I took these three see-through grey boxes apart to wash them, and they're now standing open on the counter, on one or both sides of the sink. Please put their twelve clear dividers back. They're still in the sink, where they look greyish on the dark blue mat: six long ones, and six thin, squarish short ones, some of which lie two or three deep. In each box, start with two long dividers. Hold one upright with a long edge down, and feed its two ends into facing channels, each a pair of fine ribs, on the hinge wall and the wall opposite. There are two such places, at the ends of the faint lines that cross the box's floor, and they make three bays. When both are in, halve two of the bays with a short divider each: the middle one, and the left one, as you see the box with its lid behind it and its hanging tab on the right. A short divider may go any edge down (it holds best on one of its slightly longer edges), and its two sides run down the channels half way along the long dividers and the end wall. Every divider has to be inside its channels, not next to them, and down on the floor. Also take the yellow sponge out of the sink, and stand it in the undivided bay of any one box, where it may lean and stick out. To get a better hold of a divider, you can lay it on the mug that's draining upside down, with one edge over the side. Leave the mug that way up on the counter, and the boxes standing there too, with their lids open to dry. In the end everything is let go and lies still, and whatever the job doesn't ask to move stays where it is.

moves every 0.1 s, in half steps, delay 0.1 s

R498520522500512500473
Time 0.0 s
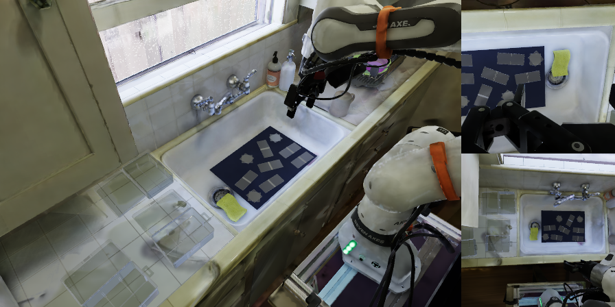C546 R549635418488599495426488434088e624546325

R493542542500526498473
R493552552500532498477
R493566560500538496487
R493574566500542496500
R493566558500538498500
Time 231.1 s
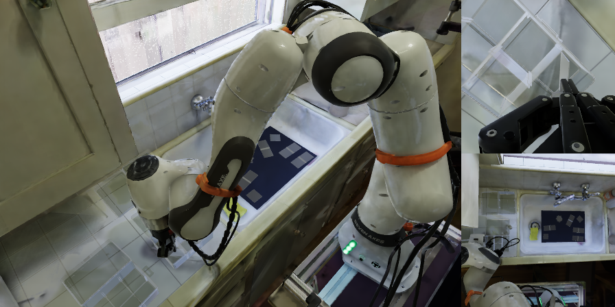C546 R458701346504600498495498400001e542557361

R512506516504502506499
R512502512504502504499
R508500510504502504499
R508498510504502504499
R502496504504502506499
R496494498504502506499
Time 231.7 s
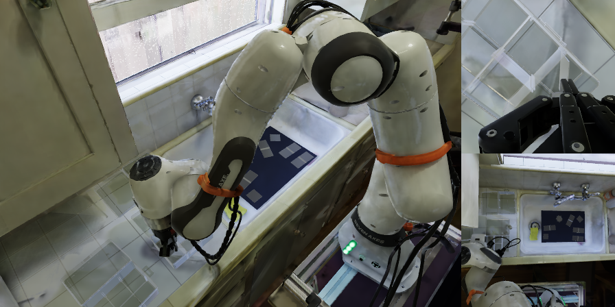C546 R459702347503600498495498400001e542557362

R492486494504502504499
R490480492504502504499
R490468492504502504499
R492456494
R496448496
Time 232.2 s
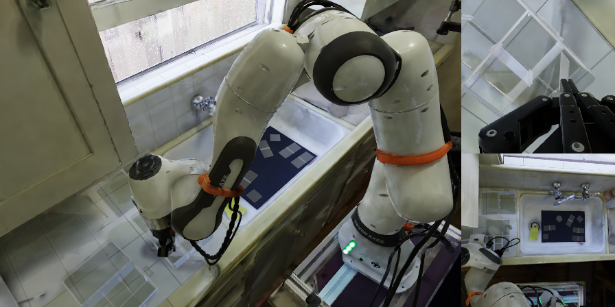C546 R457699346501600498496498400001e543556361

R502444498
R504448500504496498499
R504456500502488498499
R502470504502472498499
R500482508500458498499
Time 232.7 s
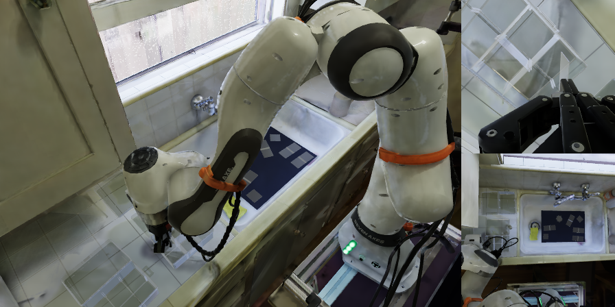C546 R456692346500600499499500400001e547553360

R498492512500450498499
R494496514502446498499
R492498514502444498499
R488498512502442498499
R486500510502440498499
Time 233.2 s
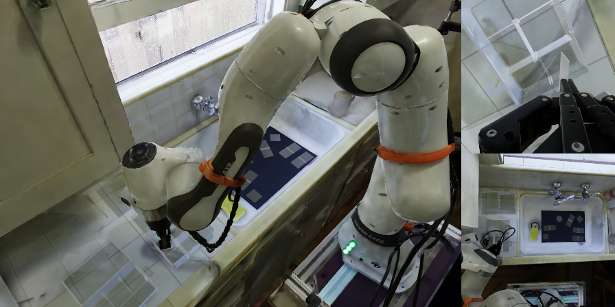C546 R456690347501600499533499405001e547553362

R484504512502440498499
R484506512500442500499
R484508512500442500499
R486510510500454500499
R486510508502464498499
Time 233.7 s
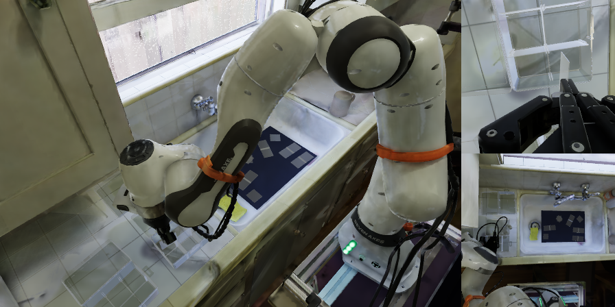C546 R454690349501600500563499422001e547553364

R488514504502478498499
R490514502502488498499
R492512500500492500499
R492510502
R492506502
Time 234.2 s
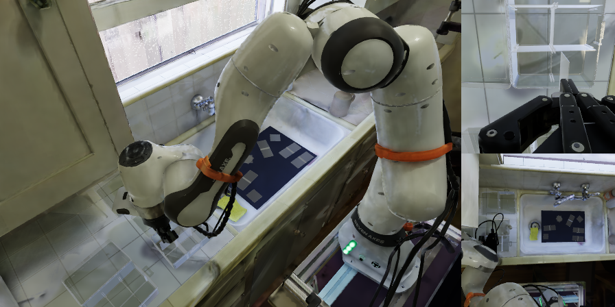C546 R454692349501600500569499428001e546554365

R490504502
R490504502
R490504502
R492504502
R494504500
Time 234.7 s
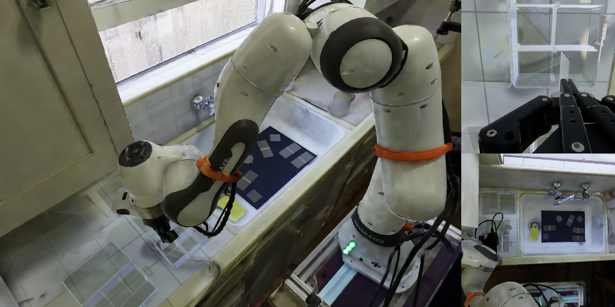C546 R453692350501600500570499429001e546555365

R496504500
hold
hold
hold
hold
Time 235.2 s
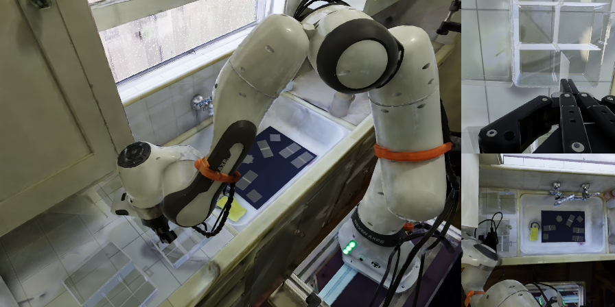C546 R453693350501600500570499429001e545555366

hold
R500492500
R500486500
R502484498502510500499
R506482498502518498499
R512484496502534498499
R516486494502546498499
R520486490502554498499
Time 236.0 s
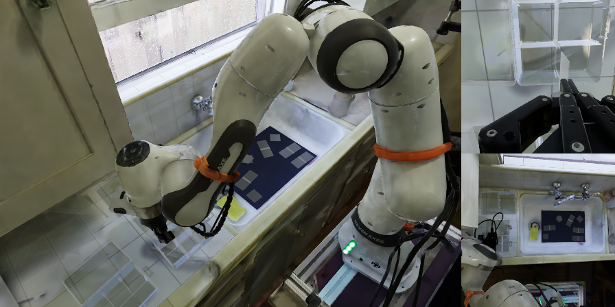C546 R452692349500600500565500424001e545555366

R522488489500558498499
R526488489502562498499
R528488491502562498499
R530488491502562498499
R530488491502562498499
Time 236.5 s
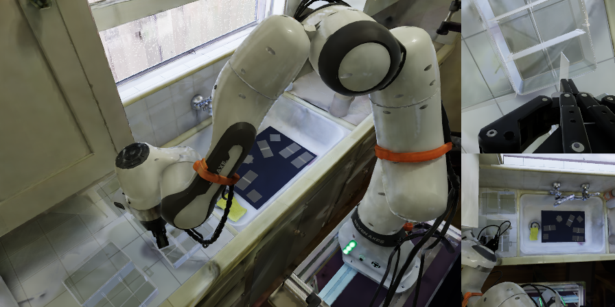C546 R453692348501600499537499407001e545555364

R530486491502564500499
R530488491502564500499
R528492493502554500499
R526496495500544502499
R522498496500530502499
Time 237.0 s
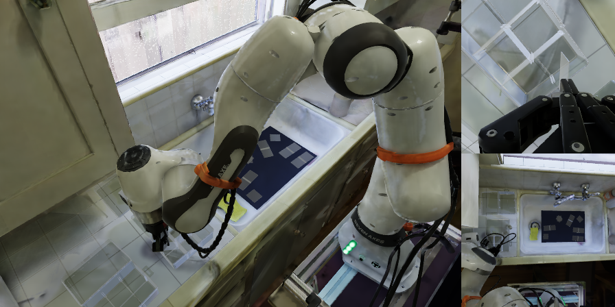C546 R455692346502600500503500400001e546554362

R520498498500520502499
R518496498500514502499
R516496498500512502499
R516500496500510500499
R516504496502510500499
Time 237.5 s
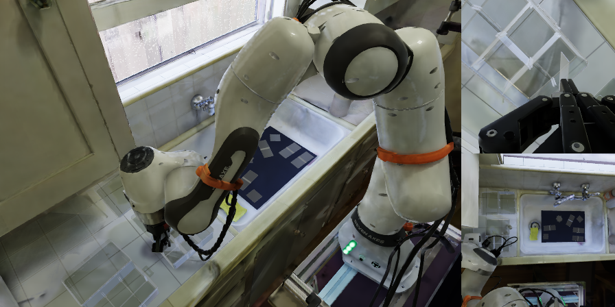C546 R455693346502600499498499400001e546554361

R514508496500508500499
R514512496500508500499
R512516496500508502499
R510520496500508502499
R510524496500508502499
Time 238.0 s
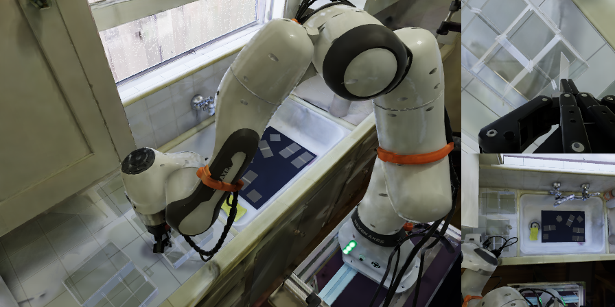C546 R456695346502600499497499400001e545555361

R510526496502508500499
R508526498502506500499
R508526498502506500499
R506526500502506502499
R504524500502506502499
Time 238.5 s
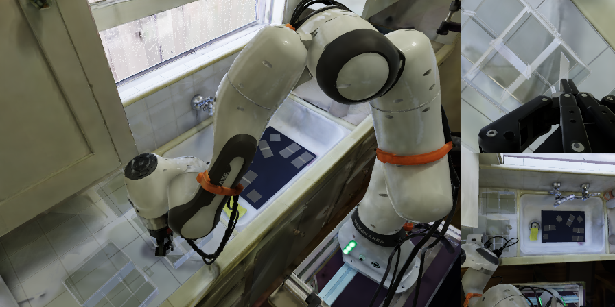C546 R457698346502600499497499400001e543556361

R506520504502506502499
R510514506504506502499
R512508508504506502499
R516504510504506502499
R518504510502506502499
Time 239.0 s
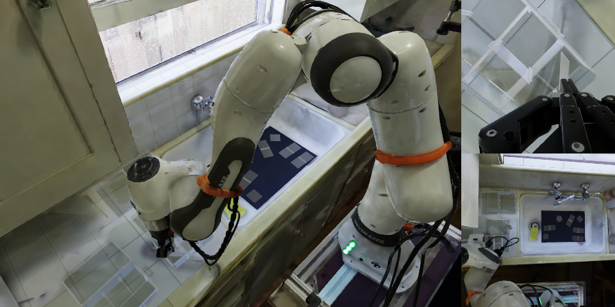C546 R457701347502600499496499400001e542557362

R520502512502506502499
R520500512502506500499
R520498512
R518496510
R518496508
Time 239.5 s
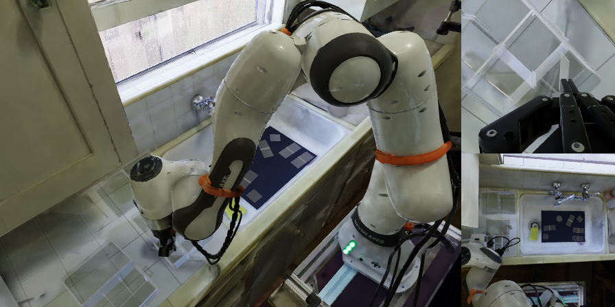C546 R458702348502600499496499400001e542557362

R514494506
R512492502
R504490496
R498488492
R496478488
R494470486
R498460488
R504450494502506500499
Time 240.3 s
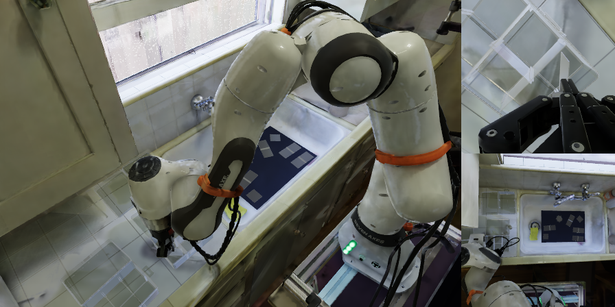C546 R456701347501600498496498400001e542557362

R510442496504506498499
R514438498502506498499
R514446498502496496499
R514456500500484496499
R514472502500470496499
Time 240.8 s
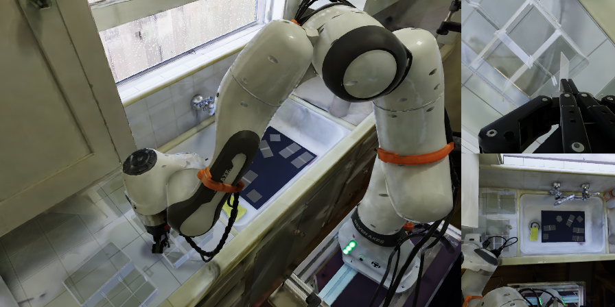C546 R455693346499600500500500400001e545554361

R510482506500458496499
R508488510500452496499
R506490512500448496499
R502492514500446496499
R500494514500446496499
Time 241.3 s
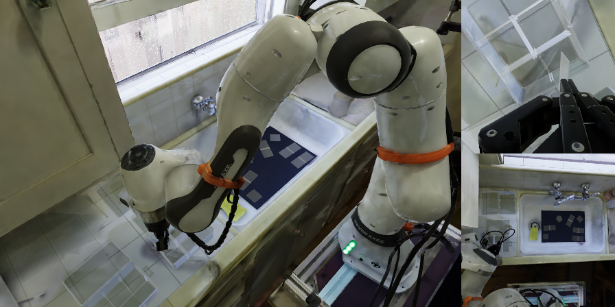C546 R454691347500600500529500404001e547553362

R498496512502446496499
R496498510502446498499
R496502508500446498499
R496502508500446496499
R496504508500456496499
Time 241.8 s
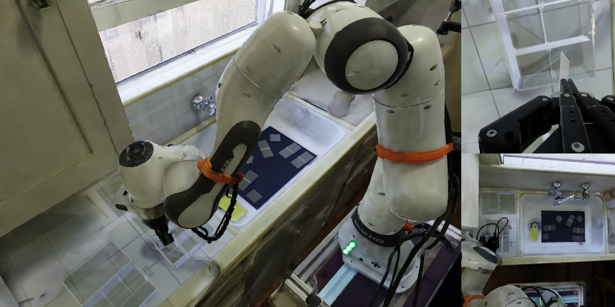C546 R453691349500600500560500420001e546554364

R498506508500468496499
R500510504500482496499
R502512502500490496499
R504510500
R502506500
